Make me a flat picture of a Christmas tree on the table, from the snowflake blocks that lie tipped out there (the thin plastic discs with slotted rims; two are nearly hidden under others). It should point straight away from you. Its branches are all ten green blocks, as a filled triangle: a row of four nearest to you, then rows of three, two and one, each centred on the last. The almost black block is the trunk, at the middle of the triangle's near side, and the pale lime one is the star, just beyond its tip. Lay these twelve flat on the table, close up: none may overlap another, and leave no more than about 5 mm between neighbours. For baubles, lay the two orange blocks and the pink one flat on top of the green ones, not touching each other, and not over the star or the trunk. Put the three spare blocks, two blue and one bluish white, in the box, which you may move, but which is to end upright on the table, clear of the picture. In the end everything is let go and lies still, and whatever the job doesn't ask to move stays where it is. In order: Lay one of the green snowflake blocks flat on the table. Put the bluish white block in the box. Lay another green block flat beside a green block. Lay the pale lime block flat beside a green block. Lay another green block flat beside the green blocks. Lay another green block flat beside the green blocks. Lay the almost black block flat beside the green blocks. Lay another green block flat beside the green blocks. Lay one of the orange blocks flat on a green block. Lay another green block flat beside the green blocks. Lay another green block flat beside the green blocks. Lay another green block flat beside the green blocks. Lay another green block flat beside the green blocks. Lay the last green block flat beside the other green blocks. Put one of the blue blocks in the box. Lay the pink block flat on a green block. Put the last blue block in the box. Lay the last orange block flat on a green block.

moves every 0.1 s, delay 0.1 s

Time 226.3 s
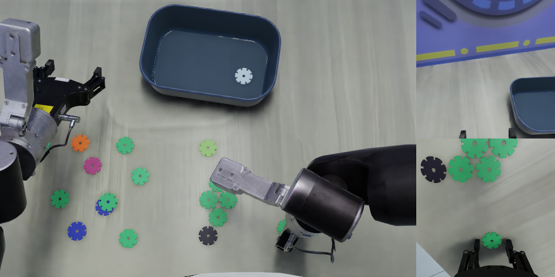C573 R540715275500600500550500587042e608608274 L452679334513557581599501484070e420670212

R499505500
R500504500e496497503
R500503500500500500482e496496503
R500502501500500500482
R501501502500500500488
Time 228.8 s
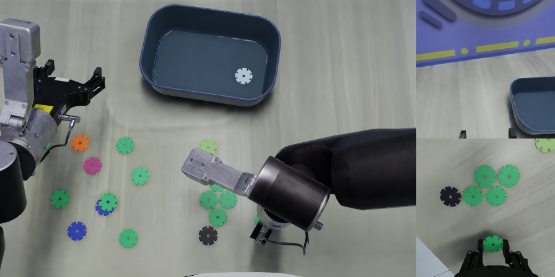C573 R527710278500600500550500587031e597605281 L452679334513557581599501484070e420670212

R482503503
R488502502500500500504
R491505500
R493507500
R494508500500500500490
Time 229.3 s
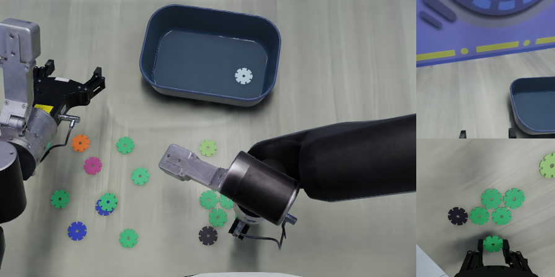C573 R521712279500600500549500587031e590607284 L452679334513557581599501484070e420670212

R495507501500500500504
R497505500
R498505499499500500490
R498507499
R499507499500500500504
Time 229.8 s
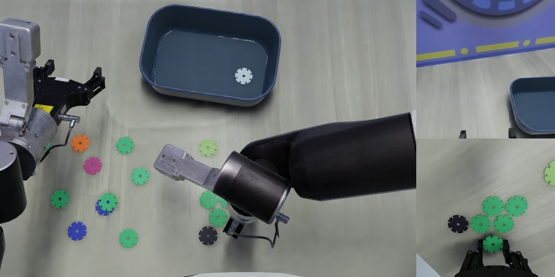C573 R519714280500600500549500587031e588609285 L452679334513557581599501484070e420670212

R500505498
R501503498
R501502499
R501501499500500500490
R501501499500500500504
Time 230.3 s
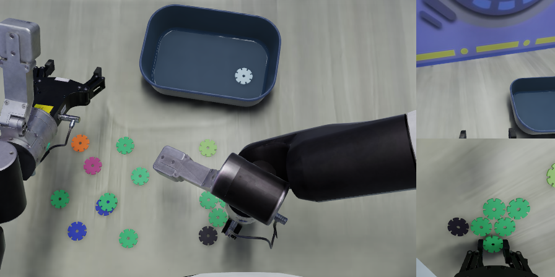C573 R519715280500600500549500587031e587610285 L452679334513557581599501484070e420670212

hold
R500501499500500500490
hold
R500500500500500500504
hold
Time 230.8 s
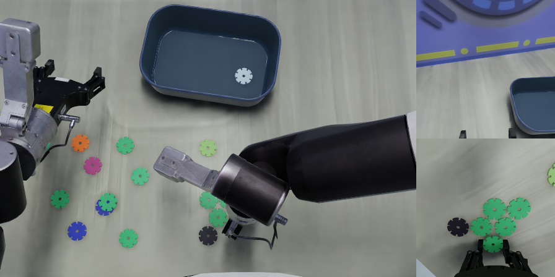C573 R519716280500600500550500587031e587610285 L452679334513557581599501484070e420670212

R500500500500500500514
R500500500500500500513
R500500500500500500509
hold
hold
